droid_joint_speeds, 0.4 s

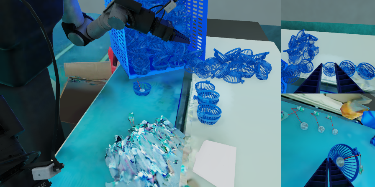R joints 31 -37 6 -128 14 48 -62, 277 -426 71, 70 -32 -64, -4 -91 42, 5. L joints -10 23 -6 -130 -11 66 56, 497 278 266, 93 17 -34, 18 -98 0, 30. Camera 523 -622 599, -19 81 -55, 97 23 0

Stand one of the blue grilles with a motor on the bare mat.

[-0.03, 0.06, 0.03, 0.16, 0.07, -0.12, 0.03, 1.00, 0.00, 0.00, 0.00, 0.00, 0.00, 0.00, 0.00, 0.71]
